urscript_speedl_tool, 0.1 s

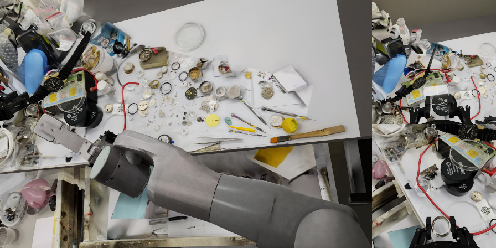R -467 654 205, -65 64 40, 52 0 85, 32. L -580 505 286, 23 64 73, 97 -7 -24, 29. Camera 702, -34 89 32, 93 36 0

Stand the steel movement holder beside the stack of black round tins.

speedl(in_tool([-0.034, 0.008, 0.028, -0.03, -0.01, -0.04]), a=5) # right
rq_move(255) # right
speedl(in_tool([0.000, 0.000, 0.000, 0.00, 0.00, 0.00]), a=5) # left
rq_move(145) # left
